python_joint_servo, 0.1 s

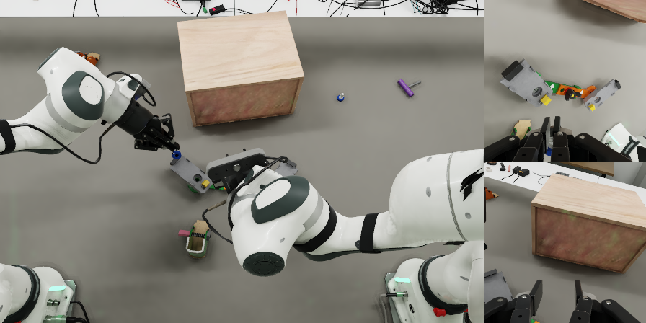R joints 63 3 11 -132 -78 128 113, 297 -14 235, 82 11 -57, 24 -96 17, 42. L joints -29 -2 -3 -141 -59 133 -6, 352 153 185, -20 -60 -77, 35 -78 52, 9. Camera -60 -3 1028, 40 -3 -92, -3 -100 2
right.servo_j([1.108, 0.061, 0.200, -2.309, -1.358, 2.229, 1.972])
right.gripper.move(0.042)
left.servo_j([-0.513, -0.031, -0.060, -2.459, -1.022, 2.330, -0.099])
left.gripper.move(0.009)

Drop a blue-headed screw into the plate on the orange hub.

left.servo_j([-0.544, 0.055, -0.094, -2.373, -1.072, 2.381, -0.166])
left.gripper.move(0.000)
